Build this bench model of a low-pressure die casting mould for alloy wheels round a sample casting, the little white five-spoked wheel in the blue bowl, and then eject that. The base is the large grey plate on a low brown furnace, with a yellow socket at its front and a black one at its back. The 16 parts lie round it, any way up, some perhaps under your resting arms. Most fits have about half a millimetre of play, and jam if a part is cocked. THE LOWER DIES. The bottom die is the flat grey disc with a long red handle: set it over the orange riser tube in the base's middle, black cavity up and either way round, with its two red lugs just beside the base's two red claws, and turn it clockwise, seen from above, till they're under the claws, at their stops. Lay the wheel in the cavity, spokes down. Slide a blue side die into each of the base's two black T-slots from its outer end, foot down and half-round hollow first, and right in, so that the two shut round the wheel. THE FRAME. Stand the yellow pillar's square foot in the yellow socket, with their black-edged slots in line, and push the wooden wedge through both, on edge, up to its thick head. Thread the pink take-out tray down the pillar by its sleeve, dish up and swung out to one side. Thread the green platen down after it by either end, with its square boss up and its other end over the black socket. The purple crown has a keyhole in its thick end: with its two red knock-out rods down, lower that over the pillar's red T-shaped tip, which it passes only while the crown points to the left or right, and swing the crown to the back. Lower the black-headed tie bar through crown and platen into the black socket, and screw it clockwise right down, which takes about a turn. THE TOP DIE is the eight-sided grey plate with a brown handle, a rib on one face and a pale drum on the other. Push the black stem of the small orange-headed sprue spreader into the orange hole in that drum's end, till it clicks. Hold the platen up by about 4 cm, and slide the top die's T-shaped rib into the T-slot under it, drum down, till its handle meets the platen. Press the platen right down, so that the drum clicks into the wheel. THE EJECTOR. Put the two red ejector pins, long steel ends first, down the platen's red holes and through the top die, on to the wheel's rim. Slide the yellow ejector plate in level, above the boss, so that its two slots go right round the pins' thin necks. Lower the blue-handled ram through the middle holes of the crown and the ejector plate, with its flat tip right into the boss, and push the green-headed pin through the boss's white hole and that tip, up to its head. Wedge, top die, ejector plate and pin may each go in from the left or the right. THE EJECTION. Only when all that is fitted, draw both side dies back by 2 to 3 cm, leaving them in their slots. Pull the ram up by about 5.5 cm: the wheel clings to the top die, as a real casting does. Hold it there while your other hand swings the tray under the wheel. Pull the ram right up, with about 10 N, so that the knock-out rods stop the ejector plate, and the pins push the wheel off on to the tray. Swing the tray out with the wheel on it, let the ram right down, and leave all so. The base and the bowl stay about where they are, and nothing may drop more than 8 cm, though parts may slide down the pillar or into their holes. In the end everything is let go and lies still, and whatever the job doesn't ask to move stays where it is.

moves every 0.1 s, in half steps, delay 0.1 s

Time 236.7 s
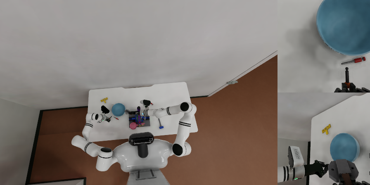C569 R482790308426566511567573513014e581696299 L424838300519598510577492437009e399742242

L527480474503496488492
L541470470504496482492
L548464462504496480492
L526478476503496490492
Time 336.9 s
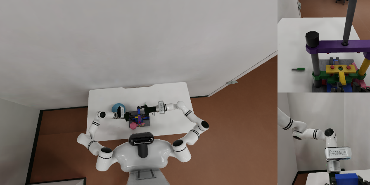C569 R503762306404526490489500599044e616734273 L486811303572569506509500400025e407749249

R500510500
R500512500
R502512500
R502512498
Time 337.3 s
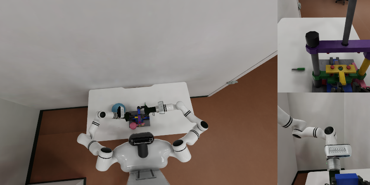C569 R503764306404526490489500599044e616736273 L486811303572569506509500400025e407749249

R500514498
R500512500
R500506500
hold
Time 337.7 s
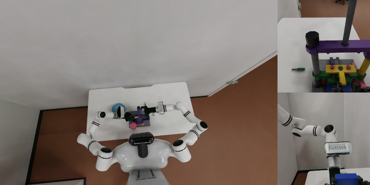C569 R503766306404525490489500599044e615737273 L486811303572569506509500400025e407749249

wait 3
R500516500
R500534500
R500544498
R500540498
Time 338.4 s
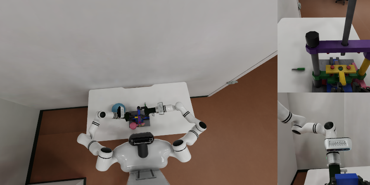C569 R503772306404526490489500599044e614740272 L486811303572569506509500400025e407749249

R500528498
R498524498
R498522500
R500522500
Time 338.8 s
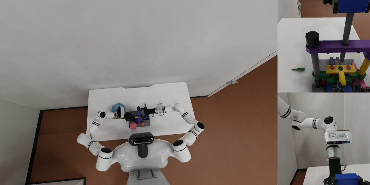C569 R503778305404526490489500599044e612743271 L486811303572569506509500400025e407749249

R500516500
R500514498
R500512498
R500514500
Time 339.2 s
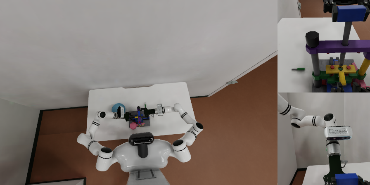C569 R503780305404525490489500599044e611745271 L486811303572569506509500400025e407749249

R500514500
R500510500
hold
hold
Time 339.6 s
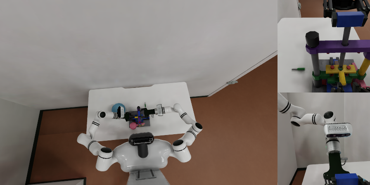C569 R503783305404525490489500599044e610746271 L486811303572569506509500400025e407749249

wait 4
R500506500498500498490
R500512498498502496490
R500516500
R502518500
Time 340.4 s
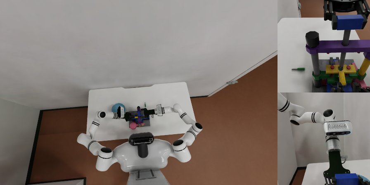C569 R503785305404527490490501600044e610747271 L486811303572569506509500400025e407749249

R500520500
R498520498500500498490
R498512498
R500510500
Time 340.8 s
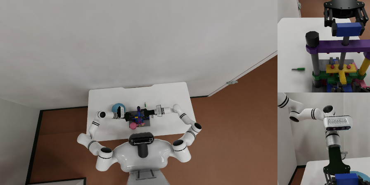C569 R503788305404528490490501600044e609748270 L486811303572569506509500400025e407749249

R502514500
R502516500
R502518498
R500518498
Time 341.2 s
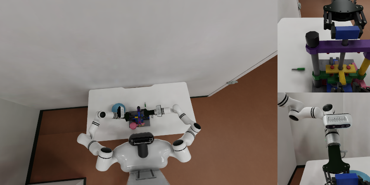C569 R503790305404528490490501600044e608749270 L486811303572569506509500400025e407749249

R500514498
R500508498
R502504498
hold
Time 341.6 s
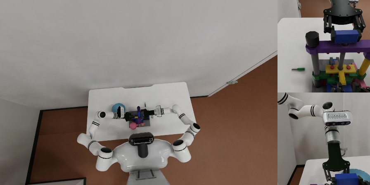C569 R503792305404528491490501600044e608750270 L486811303572569506509500400025e407749249

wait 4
R500502498500500498514
R500502498500500498512
R500502500500500498510
R499494506
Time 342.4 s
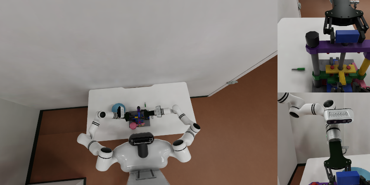C569 R503793304405529490490502599054e608750270 L486811303572569506509500400025e407749249

R497494506
R498496502
hold
hold
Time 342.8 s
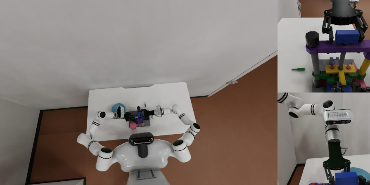C569 R503792305405529490490501600054e608749270 L486811303572569506509500400025e407749249

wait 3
R520494502
R542488504
R552488507
R553492509498502498500
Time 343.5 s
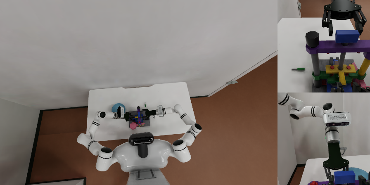C569 R509790306405528490490501600054e611747269 L486811303572569506509500400025e407749249

R535504511493506491500
R517516512489510485500
R507524513488514479500
R508532519484518474500
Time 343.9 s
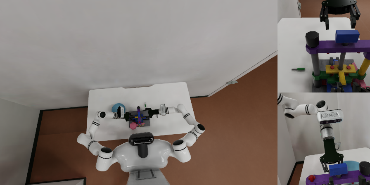C569 R513792308407536495498510599054e614743269 L486811303572569506509500400025e407749249

R510534523484520474495
R508532525486522475495
R508532523486522475495
R508532525488522475500
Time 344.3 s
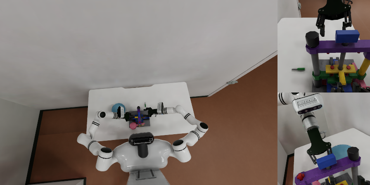C569 R515799312415553503518523596049e617735272 L486811303572569506509500400025e407749249

R507530527488522475500
R505528527490522477500
R505526527492524477495
R503526526492524477495
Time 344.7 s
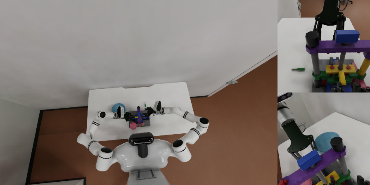C569 R516806316427567511541530586047e613723280 L486811303572569506509500400025e407749249

R503522530494524477495
R499518532496524480500
R495514534498522482500
R491512535500524482500
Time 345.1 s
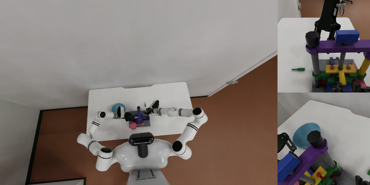C569 R519813320441578518561529574042e600708292 L486811303572569506509500400025e407749249

R485516527498526482500e339432540
R484518523498524484500
R486524519496526483494
R494530518496530482494
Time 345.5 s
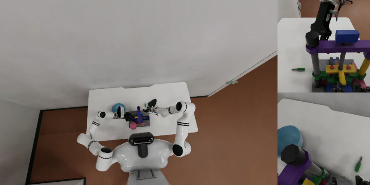C569 R520818327459587528581521555040e569696299 L486811303572569506509500400025e407749249

R492528517498528484494
R496530516498528484500
R500530516498530484500e377512464
R497528512500526484500e388518457
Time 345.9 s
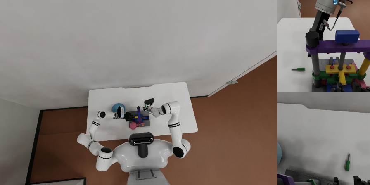C569 R521824332477591534595513530034e547696296 L486811303572569506509500400025e407749249

R493520505501510486500
R498518504499512490495
R503516506501514492495
R497516506501510492500
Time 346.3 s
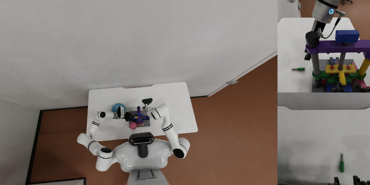C569 R520827334487592537598506519030e533699290 L486811303572569506509500400025e407749249

R500516504501510492500
R500510504501506494500
R502510500501506494500
R501510506501510494500
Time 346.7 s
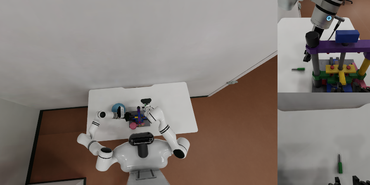C569 R521830335494592538599502511030e526702285 L486811303572569506509500400025e407749249

R498510502501504494500
R500504500
hold
hold
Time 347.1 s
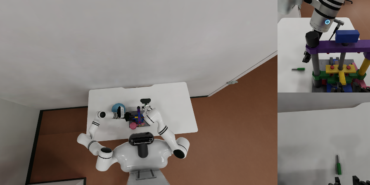C569 R521831335496592538600500509030e524705284 L486811303572569506509500400025e407749249

hold
R499518508
R498536516
R502556516
R504562517
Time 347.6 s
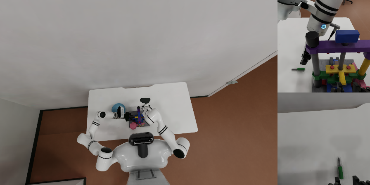C569 R520835338496592539600500509030e524709284 L486811303572569506509500400025e407749249

R504542504
R504536502
R501536512
R502530504
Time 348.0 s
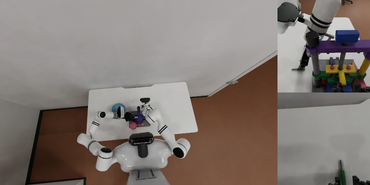C569 R520844342496592539600500509030e526719286 L486811303572569506509500400025e407749249

R502526500
R499524506e519524510
R502522504e521522512
R504518500498494498500
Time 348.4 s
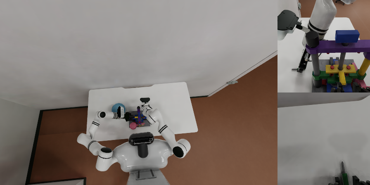C569 R520848343497592538600500508030e529724287 L486811303572569506509500400025e407749249

R504514504
R501514508
R500514504
R500512498500500498492
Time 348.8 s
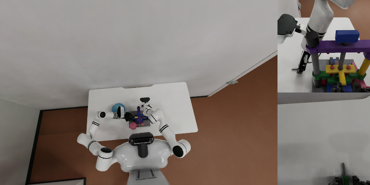C569 R520851344496592538600500509030e531727288 L486811303572569506509500400025e407749249

R502508498500498498492
R500506496500498500487
R500504498500500500491
R500504498498500500495
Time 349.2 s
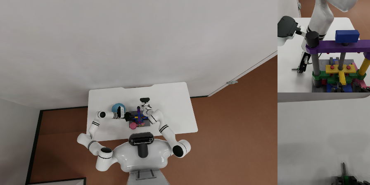C569 R520852344497592538600500510017e532728288 L486811303572569506509500400025e407749249

hold
hold
hold
hold
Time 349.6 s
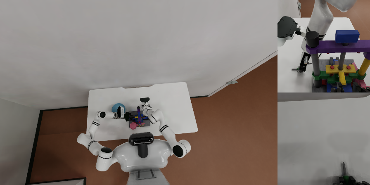C569 R520852344497593538600499510014e532728288 L486811303572569506509500400025e407749249

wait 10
R498502498500500500486
R498502498500500500486
R498502498500500500491
R500502498500500500491
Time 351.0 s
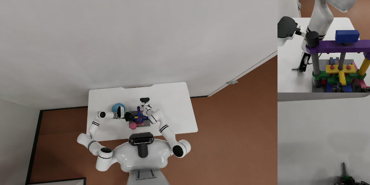C569 R520852344497592538600499510010e531727288 L486811303572569506509500400025e407749249

R500502498500500500491
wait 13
R500482496
R500462496
R497446510502498500491
R494442516502494502491
R496460516498484500491
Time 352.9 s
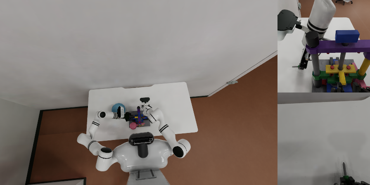C569 R520845342496593536599499512010e532721290 L486811303572569506509500400025e407749249

R500474518498478498491
R507484515496474498491
R505486511494468495491
R509484513496468498491
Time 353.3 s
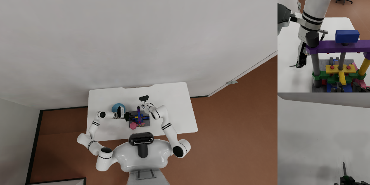C569 R519841344490594531594498534010e539716295 L486811303572569506509500400025e407749249

R509484509496468498491
R512486499494468497491
R511484495496468498491
R513484491498468500491
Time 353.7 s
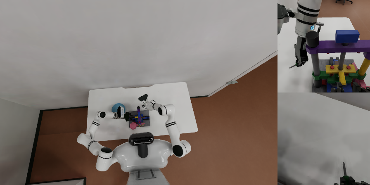C569 R519838343484596525582498558010e551714299 L486811303572569506509500400025e407749249

R510486481496466500491
R512484477496466500491
R512484475498466500491
R513484473500468502491
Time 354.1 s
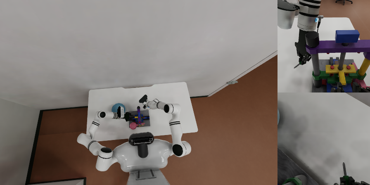C569 R519836338479596518565500576010e560713301 L486811303572569506509500400025e407749249

R511482473500466502491
R511482471500466502491
R511482467500468502491
R512482459500466504491
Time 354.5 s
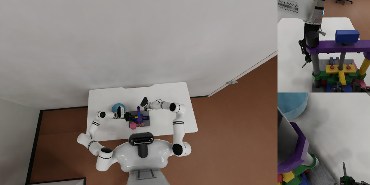C569 R520832330472596510540502592010e570711302 L486811303572569506509500400025e407749249

R512480457502466504491e557496496
R517482449502468504491
R517482445502464504491
R515482447501470506491
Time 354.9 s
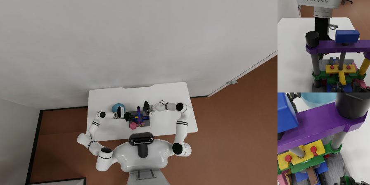C569 R521828318467594503513502599010e580710301 L486811303572569506509500400025e407749249

R512484455501476506491
R509488465502480504491
R506492482502490502491
R506494484502492500491
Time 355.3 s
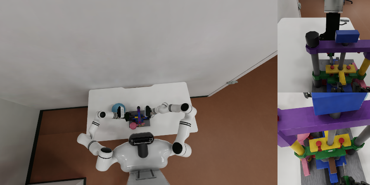C569 R522826310463593498499502600010e586708299 L486811303572569506509500400025e407749249

R504494482502490502491
R504494484502490502491
R503494488502494502491
R497496494
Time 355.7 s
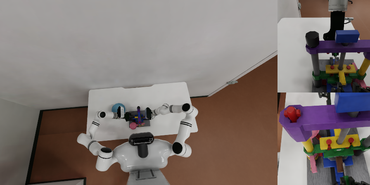C569 R522825306462592497493501600010e587708299 L486811303572569506509500400025e407749249

R492500497500498500491
R488502497
R486502497500498500491
R492500499
